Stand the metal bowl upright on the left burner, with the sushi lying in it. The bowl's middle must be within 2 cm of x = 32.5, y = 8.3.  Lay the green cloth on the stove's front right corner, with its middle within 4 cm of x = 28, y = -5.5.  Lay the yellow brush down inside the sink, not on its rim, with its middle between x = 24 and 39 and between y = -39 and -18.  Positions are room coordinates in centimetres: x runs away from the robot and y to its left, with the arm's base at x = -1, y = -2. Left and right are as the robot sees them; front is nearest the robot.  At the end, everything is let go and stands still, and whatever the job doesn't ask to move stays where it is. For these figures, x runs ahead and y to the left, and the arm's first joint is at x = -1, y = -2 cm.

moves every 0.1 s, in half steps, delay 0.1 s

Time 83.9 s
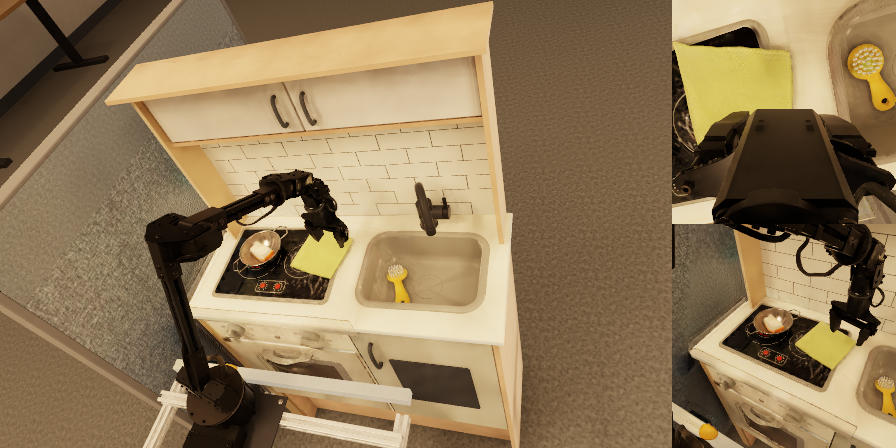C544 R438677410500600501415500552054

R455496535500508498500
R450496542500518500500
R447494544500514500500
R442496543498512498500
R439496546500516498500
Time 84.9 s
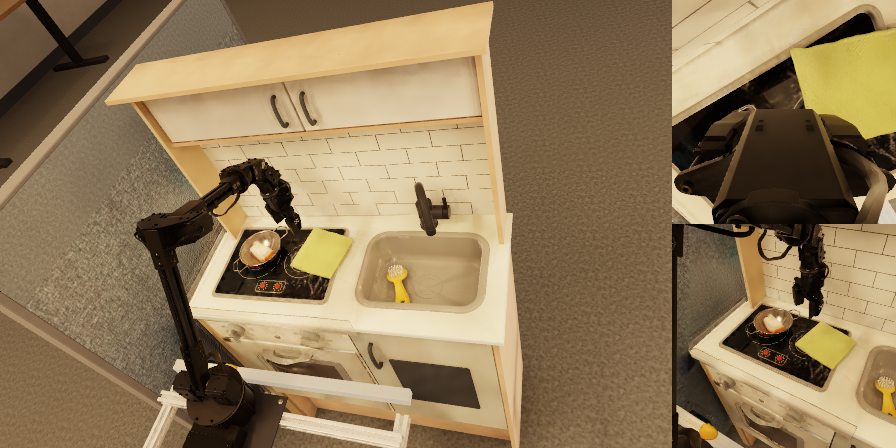C544 R415677427500600501431499572054

R478498518
R478502516500504500500
R482502515500506500500
R487502514500506498500
R489500512
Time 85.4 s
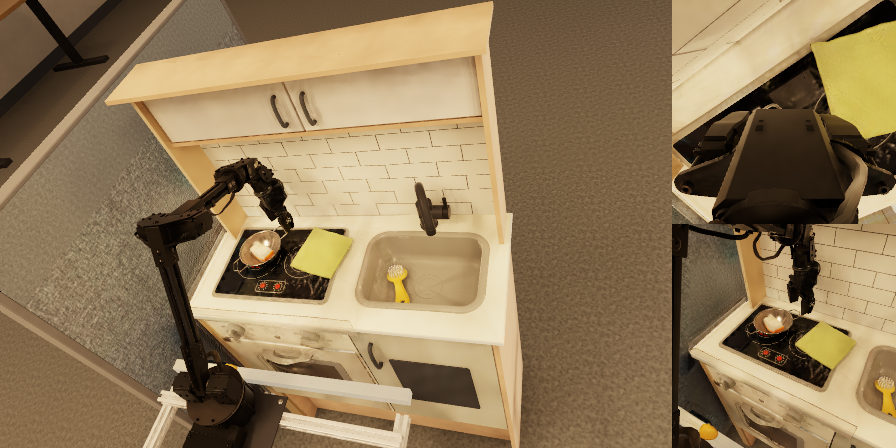C544 R410678430500600501435499576054

R492502508500504498500
R494506507
R494510507500504500500
R497506505
R499500506
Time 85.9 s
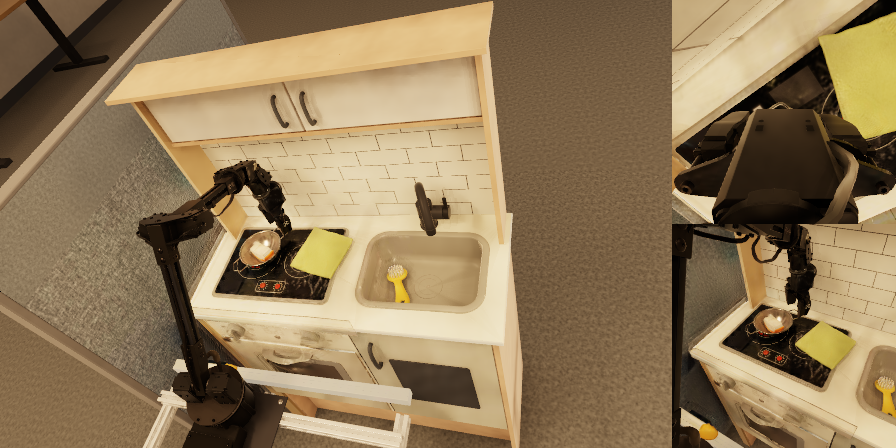C544 R409680431499600499437501578054

R499494506
R499494506
R501494506
R501494506
R501494506
R499494506
R499498504
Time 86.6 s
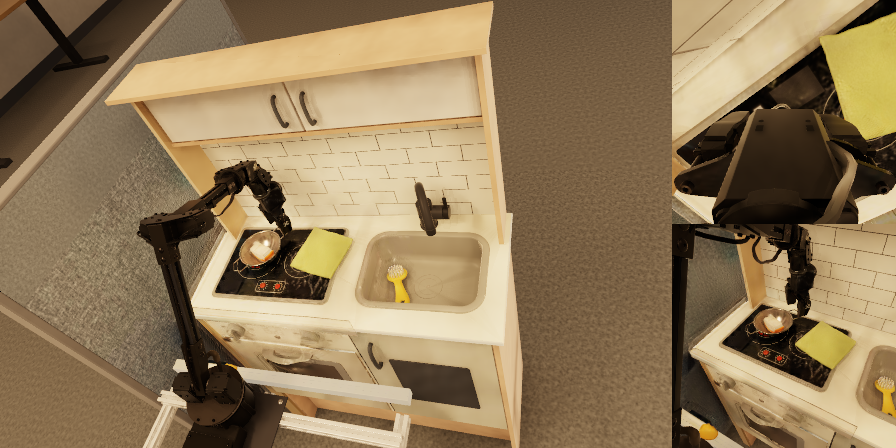C544 R409681431500600499438500578054

hold
hold
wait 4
R500512500
R500522500
R500518498
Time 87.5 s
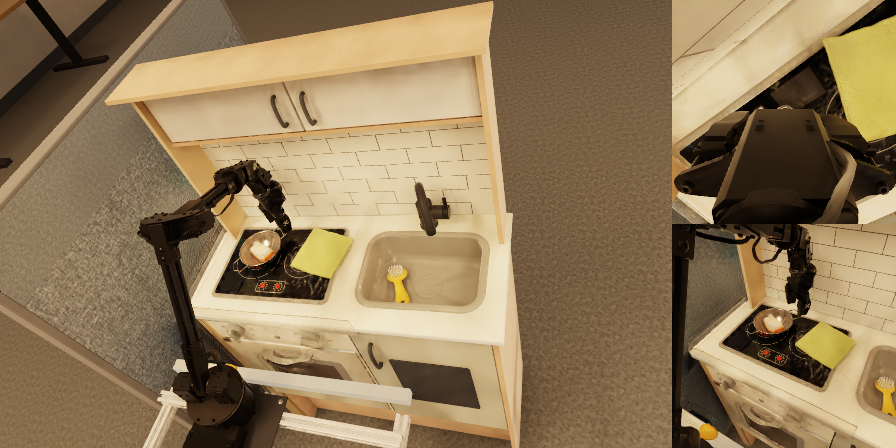C544 R409681432500600500438500579054

R501518496
R500518498
R498520498
R499518494
R499516494
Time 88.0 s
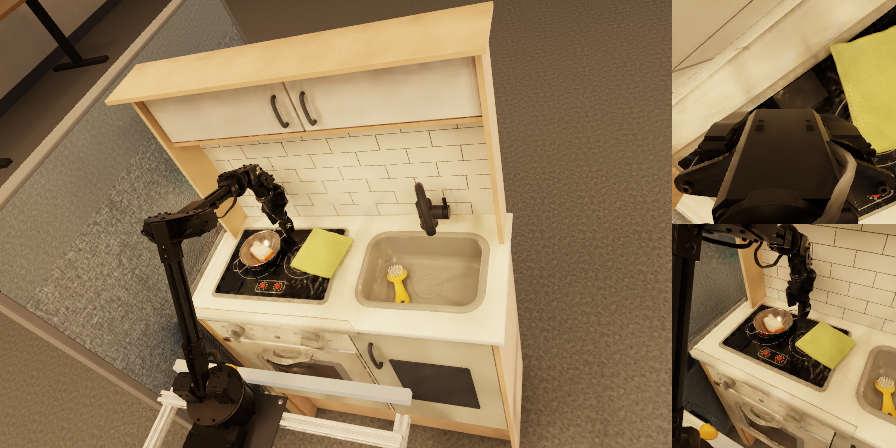C544 R409684433500600502438499579054

R499518494
R499520494
R499514494
R499508494
R499506496
